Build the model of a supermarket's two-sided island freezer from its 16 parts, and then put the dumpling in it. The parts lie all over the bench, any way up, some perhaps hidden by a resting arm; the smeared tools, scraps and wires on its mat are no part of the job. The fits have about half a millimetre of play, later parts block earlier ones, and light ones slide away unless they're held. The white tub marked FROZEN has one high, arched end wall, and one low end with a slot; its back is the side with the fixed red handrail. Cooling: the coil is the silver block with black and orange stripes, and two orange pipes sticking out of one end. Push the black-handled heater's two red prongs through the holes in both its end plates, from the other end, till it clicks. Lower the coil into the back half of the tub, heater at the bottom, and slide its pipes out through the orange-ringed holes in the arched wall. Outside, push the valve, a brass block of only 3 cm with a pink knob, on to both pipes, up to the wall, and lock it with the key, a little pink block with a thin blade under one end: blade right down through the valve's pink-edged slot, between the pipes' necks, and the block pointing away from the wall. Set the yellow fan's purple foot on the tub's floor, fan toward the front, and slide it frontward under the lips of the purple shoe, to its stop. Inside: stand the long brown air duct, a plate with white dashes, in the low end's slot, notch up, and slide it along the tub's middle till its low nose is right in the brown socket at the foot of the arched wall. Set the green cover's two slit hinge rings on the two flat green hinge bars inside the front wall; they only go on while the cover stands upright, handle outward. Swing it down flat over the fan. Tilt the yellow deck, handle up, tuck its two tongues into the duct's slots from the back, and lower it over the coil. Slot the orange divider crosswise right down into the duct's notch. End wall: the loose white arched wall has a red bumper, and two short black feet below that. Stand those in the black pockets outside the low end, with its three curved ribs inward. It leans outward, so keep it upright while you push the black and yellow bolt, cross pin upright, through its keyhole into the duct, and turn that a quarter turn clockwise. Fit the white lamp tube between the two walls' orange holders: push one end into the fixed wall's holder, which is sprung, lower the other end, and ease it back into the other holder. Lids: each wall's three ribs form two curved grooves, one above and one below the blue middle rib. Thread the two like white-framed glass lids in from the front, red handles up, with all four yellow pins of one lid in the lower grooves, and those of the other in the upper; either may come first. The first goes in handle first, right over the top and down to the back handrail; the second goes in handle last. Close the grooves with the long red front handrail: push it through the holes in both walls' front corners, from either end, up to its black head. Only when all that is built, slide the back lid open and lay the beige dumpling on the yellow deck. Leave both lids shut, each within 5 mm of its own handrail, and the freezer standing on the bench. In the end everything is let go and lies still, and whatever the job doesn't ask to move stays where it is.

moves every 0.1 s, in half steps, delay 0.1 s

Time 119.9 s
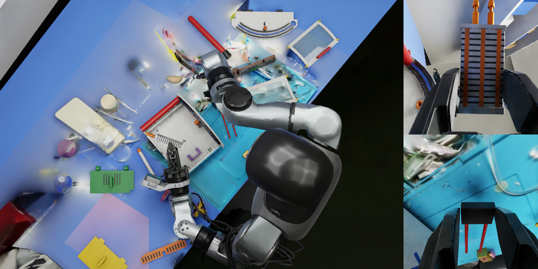C580 R521793325502597477597503523029e527726310 L485762299485467593505406467038e526771228

R489484519511496502490 L522480522517506493490
R490484521511496502490 L523480523517506493490
R490484521511496502490 L524480522516506494490
R490484521511496502490 L518482517512506497490e512506526
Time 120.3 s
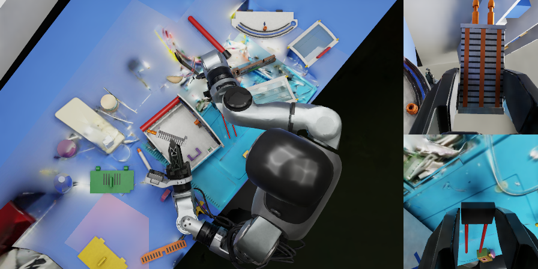C580 R521793325502597477597503524029e527726310 L486761300484462591501408461038e528772231

R490484521511496502490 L516484513509506499490e509504521
R490484521511496502490 L516486509507506500490
R490484521511496502490 L518488509506508501490
R490484521511494502490 L518486509507508500490
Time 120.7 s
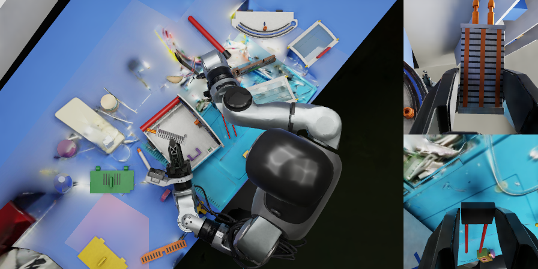C580 R521793325502597477597503523029e527726310 L486761301482460590501408460038e529772233

R490484521511494502490 L518486509507508500490
R490484521511496502490 L518484509507508500490
R492484520511496502490 L518484509507508500490
R492484520511496502490 L518484509507508500490
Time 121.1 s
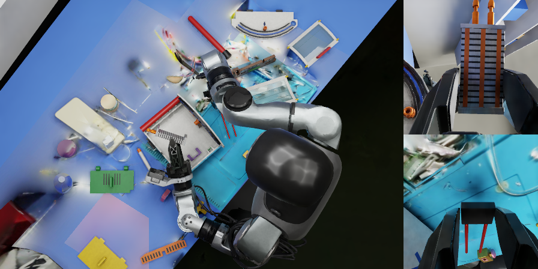C580 R521793325502597477597504523029e527726310 L486761301482461590500408460038e529772233

R490484521511494502490 L518484509507508500490
R491484523512494499490 L518484509507508500490
R491484523512494499490 L516484509507506500490
R490484521511496502490 L509490506506504501490
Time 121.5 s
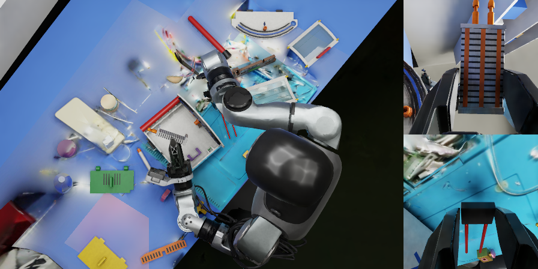C580 R521793325502597477597503524029e527726310 L487760301484459590500409459038e529772233

R489484519509496503490 L505494504
R490484521511496502490 L504496502
R490484521511496502490 L504500502
R490484521511496502490
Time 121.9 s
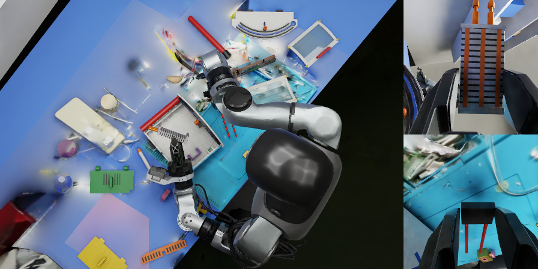C580 R521793325502597477597504524029e527726310 L487759302485458589500410457038e529772233

R490484521511496502490
R490484521511496502490
R490484521511496502490
R488482532515496504490e498490497
R479474567530496509490e498486501
R468458618549498516490e500478507
R460430671571502520490e502468513
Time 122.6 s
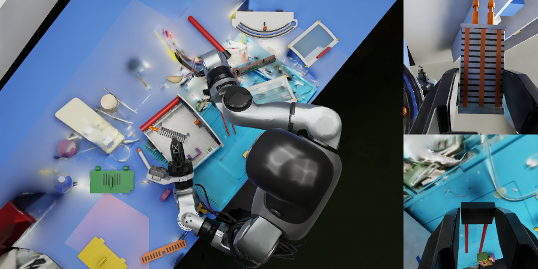C580 R521793327501598479597504524029e527726310 L488759302485458589500410457038e529772233

R455396710589504525490e502462518
R458354732601506526490e504456517
R473308744611510527490e506454520
R481348666582506518490e504466509
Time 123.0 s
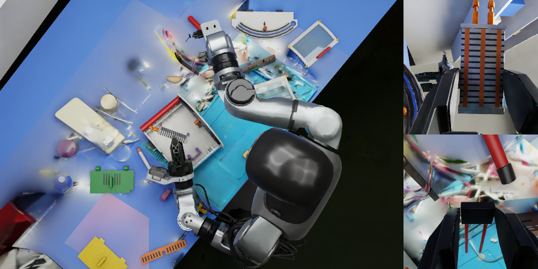C580 R516779362488595528598506521029e528721314 L488759302485458589500410457038e529772233

R495320655583510517490e506466508
R512270663596516518490e508458512
R509302626579512514490e506464508
R520284607581514513490e506464506
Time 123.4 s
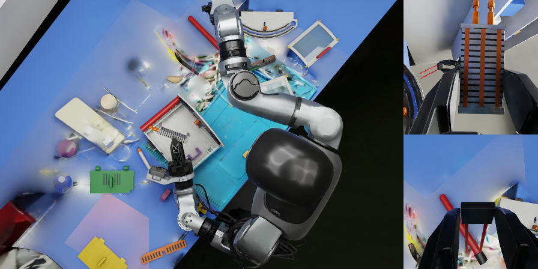C580 R517754389484571568599508515029e529716318 L488759302485458589500410457038e529772233

R539256594589518515490e509462506
R529294569573512512490e507468503
R535296546569514509490e507472503
R544296531567516511490e509470503
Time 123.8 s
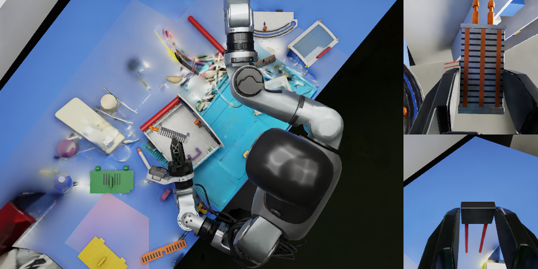C580 R522729403488542590599510509029e531712320 L488759302485458589500410457038e529772233

R546292522567516511490e509470503
R529340504552510506490e505476497
R514394496533504502490e502484496
R501428490521500503490
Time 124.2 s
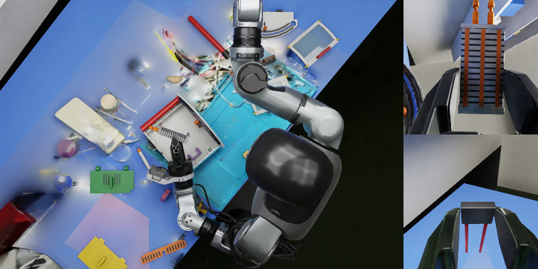C580 R530706409496514599599513502029e532709322 L488759302485458589500410457038e529772233

R498440489516498502490
R496446491516498502490
R493446490514498500490
R496446491514498500490
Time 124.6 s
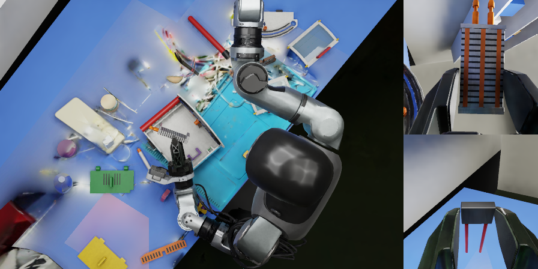C580 R531705409496512599599513502029e532709321 L488759302485458589500410457038e529772233

R493448490514498500490
R493448490514498500490
R493448490514498500490
R493448490514498500490
R493448490514498500490
R493448490514498500490
R493448490514498500490
R494458492510498501490
R497474495506498501490
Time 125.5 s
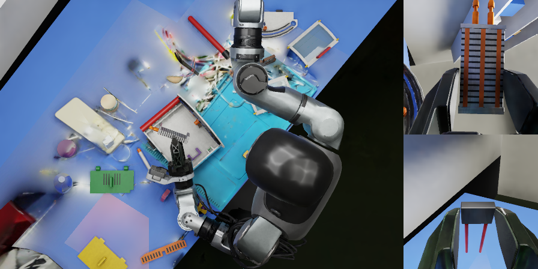C580 R531701408496508600599513503029e532708321 L488759302485458589500410457038e529772233

R496488498
R499494498
R499494498
R501494497
R499494498
R499494498
R499494498
R499494498
R499494498
R499494498
R501494497
R507496500502504499490e501502502
R528498506503510493490e503508508
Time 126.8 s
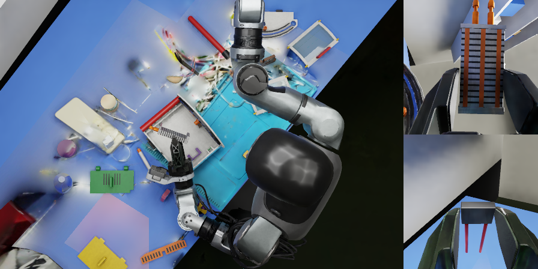C580 R530699408496507600599513504029e532708321 L488759302485458589500410457038e529772233

R561502512506520487490e507520517
R598502517508532480490e511532527
R626494512513542472490e516542535
R642478504518550466490e524548539
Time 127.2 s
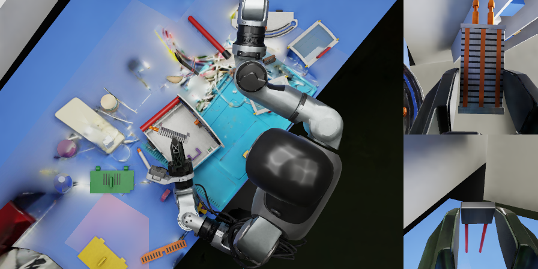C580 R542701411509504600599504491029e534713325 L488759302485458589500410457038e529772233

R646460489524552460490e529556541
R644440474528554452490e538560542
R627420456533554445490e545562539
R603402438537550440490e555562536
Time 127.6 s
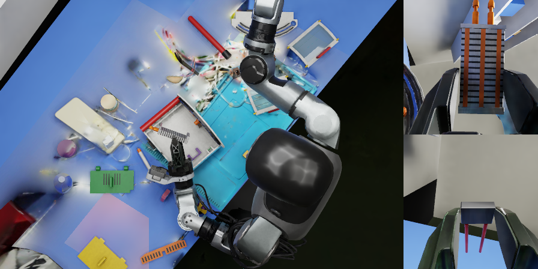C580 R568697411539485591589481459029e540723332 L488759302485458589500410457038e529772233

R568390426541546435490e562562531
R532386418542540429490e568556527
R493394418541532427490e571550520
R460408418539524428490e572544514
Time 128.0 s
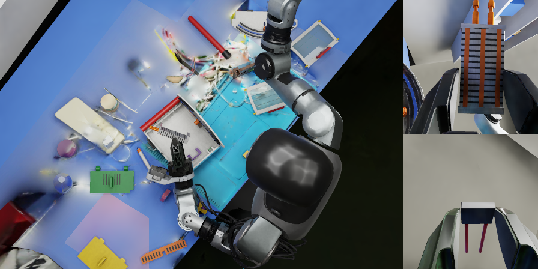C580 R580681401546447572561460432029e551735338 L488759302485458589500410457038e529772233

R436426422537518430490e572536510
R421446428532512433490e569530507
R416466438527506439490e563522504
R421482447523502448490e556514501
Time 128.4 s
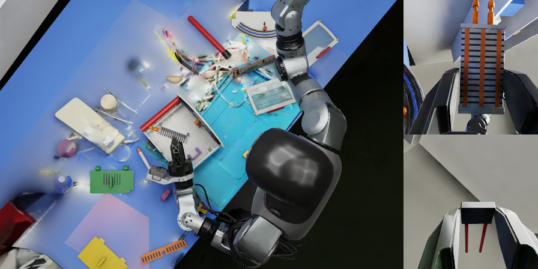C580 R568670391520419555534452419029e564742339 L488759302485458589500410457038e529772233

R435494457518502459490e546510501
R456500467514502471490e535506498
R483498478511502483490e523502499
R507494486507504496490e514500500
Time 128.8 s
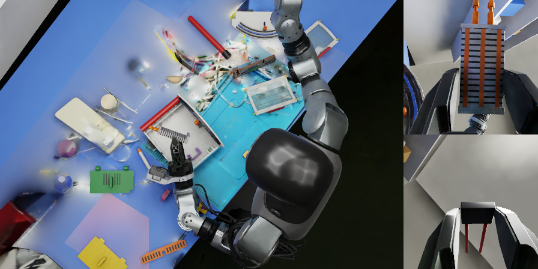C580 R554671385495413548522452415029e571744339 L488759302485458589500410457038e529772233

R519490489506504501490
R526488492505506504490
R527488494504506507490
R527490494504506507490
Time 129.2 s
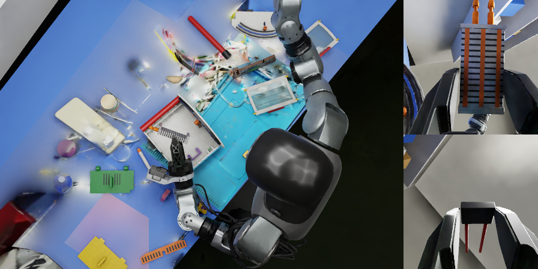C580 R553671384491412547521452415029e572744339 L488759302485458589500410457038e529772233

R527490494504506507490
R528490496504506507490
R528492496503506505490
R528492496503506505490
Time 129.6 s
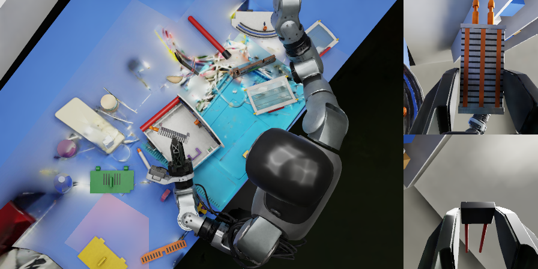C580 R552670384491412547521453415029e572744339 L488759302485458589500410457038e529772233

R528490496502506506490
R530490494503506508490
R528490496504506507490
R530490494504506507490
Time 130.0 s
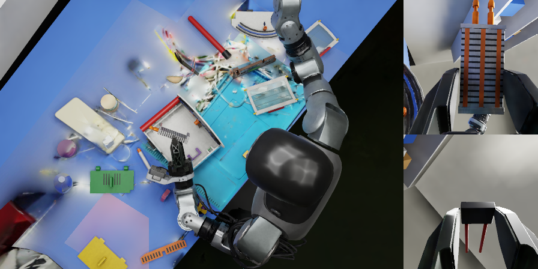C580 R552671384491412547521452415029e572744339 L488759302485458589500410457038e529772233

R528490496504506507490
R518488491504502502490e506498501
R486488478509496492490e508496502
R439492459514484474490e516494502
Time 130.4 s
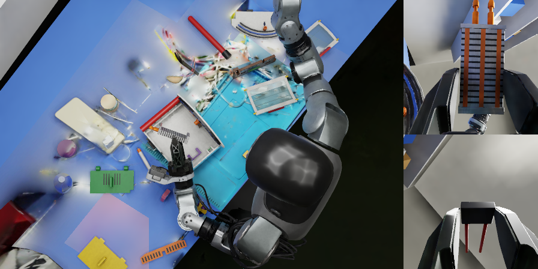C580 R552671384491412547521452415029e572744339 L488759302485458589500410457038e529772233

R390506439517470457490e521492503
R351530414521458441490e527490504
R329566391519448427490e530490502
R323612368518440416490e533488502
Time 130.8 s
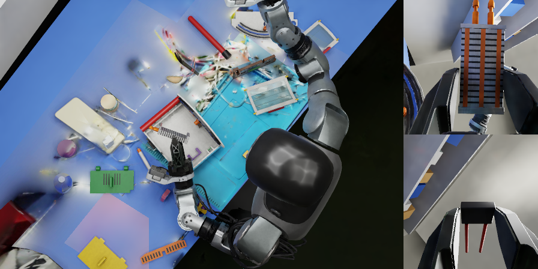C580 R527675373453418533525452416029e576743340 L488759302485458589500410457038e529772233

R336660347514434409490e534486501
R370700334508430403490e534484501
R417728322501426401490e536482500
R473738319494426401490e533482499
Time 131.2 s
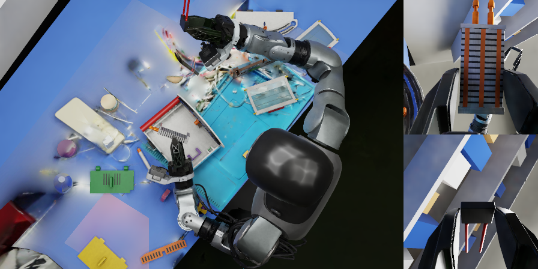C580 R498707346407462497527440425029e582740340 L488759302485458589500410457038e529772233

R528730323489428404490e532480498
R573706331483432410490e529482497
R604668349477438419490e527482497
R619628368475448430490e522482497
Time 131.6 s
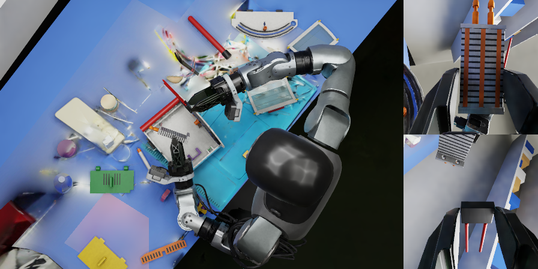C580 R502751314413520455512421440029e587737340 L488759302485458589500410457038e529772233

R615586395477458443490e521484498
R594550421479468458490e515488497
R557520452487482477490e509492499
R524500482494492492490e506494498
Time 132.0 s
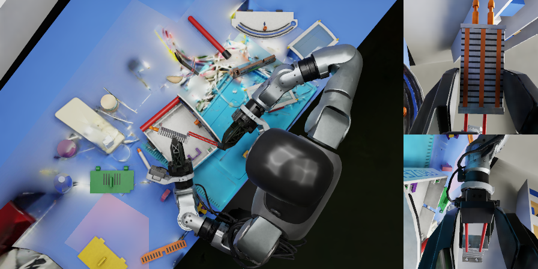C580 R521769296439540432495412453029e590735339 L488759302485458589500410457038e529772233

R503490498
R495486503
R490486507500504507490
R490484507500504507490
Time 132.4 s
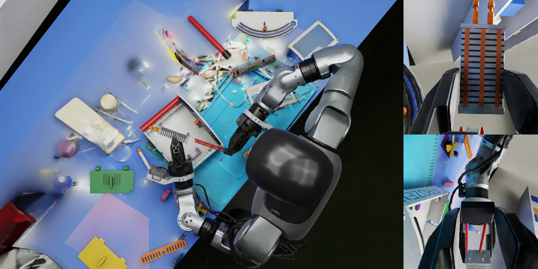C580 R524770294443541429493411454029e590735339 L488759302485458589500410457038e529772233

R488484508500504507490
R488484508501504509490
R488484508501504509490
R488484508501502509490
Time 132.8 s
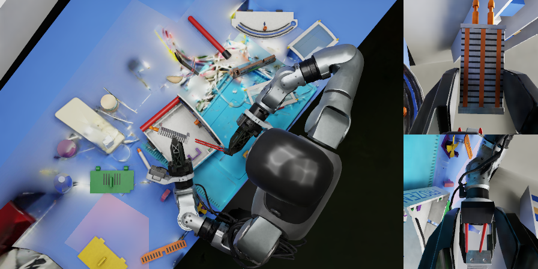C580 R524770294443541429492411454029e591735339 L488759302485458589500410457038e529772233

R490482507501502509490
R490484507503502508490
R488484508503502508490
R488484508503502508490
R488484508503504508490
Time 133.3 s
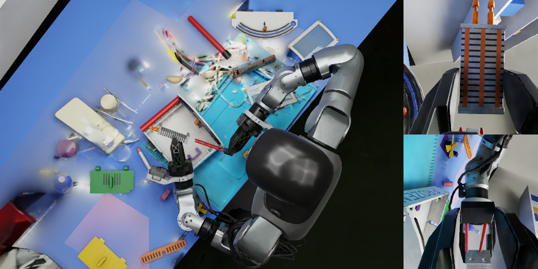C580 R524770294443541429492411455029e591735339 L488759302485458589500410457038e529772233

R488486508500504507490
R490486507500502507490
R492490506
R495492503501502504490
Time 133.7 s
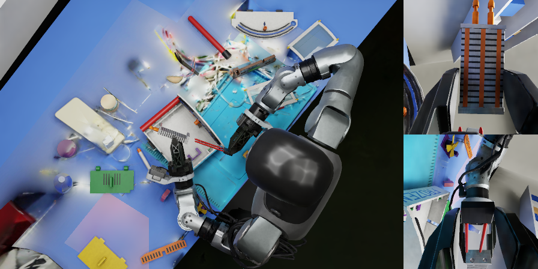C580 R524770294443541429492411455029e591735339 L488759302485458589500410457038e529772233

R493490504
R492488506503502505490
R492488506502502506490
R492486506502502506490
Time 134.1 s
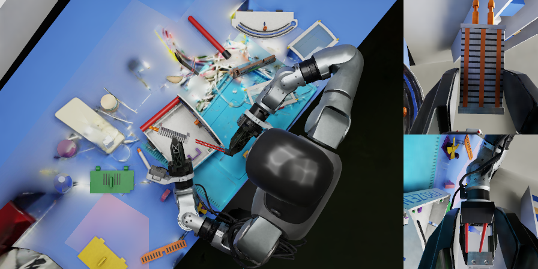C580 R525771293443542429491411455029e591735339 L488759302485458589500410457038e529772233

R490486507502502506490
R490486507500502507490
R490486507500502507490
R488486508501504509490
R490484507501502509490
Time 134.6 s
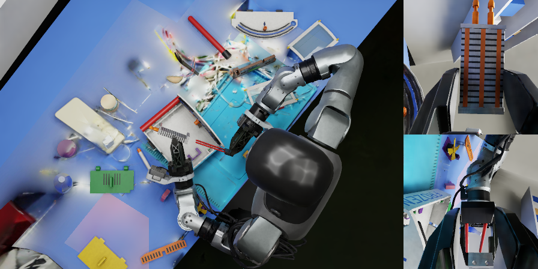C580 R525771293444542429491411455029e590735339 L488759302485458589500410457038e529772233

R490484507503502508490
R490484507503502508490
R490486507503502508490
R490486507503502508490
R488486508503502508490
R488486508503502508490
R488486508503504508490
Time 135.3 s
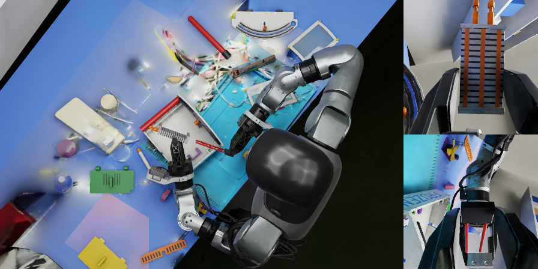C580 R525771293444542428491411455029e590735339 L488759302485458589500410457038e529772233

R488486508503504508490
R488486508503504508490
R490486507503502508490
R490486507503502508490
